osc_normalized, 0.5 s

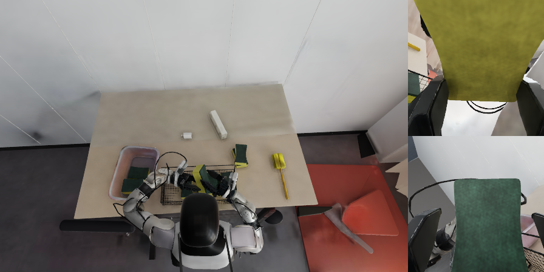R 229 -4 245, 48 83 30, 78 -25 -58, 79. L 206 18 200, -24 -96 11, -78 26 57, 51. Camera -82 -21 1110, 50 3 -86, 3 -100 -2

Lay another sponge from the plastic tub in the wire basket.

[0.042, 0.075, 0.027, -0.004, 0.001, -0.003, -1.00, 0.000, 0.000, 0.000, 0.000, 0.000, 0.000, 0.13]
